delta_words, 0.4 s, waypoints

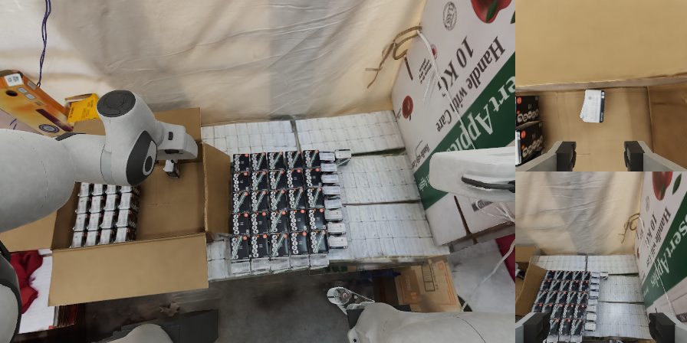R 271 299 149, -5 83 55, 100 0 8, 78. L -258 707 349, 0 100 8, 100 -1 4, 38. Camera 859, 0 91 41, 100 0 0

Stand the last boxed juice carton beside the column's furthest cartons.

R right 0 L left 11 down 59 away 1 tipaway 1 cw 4 open 2
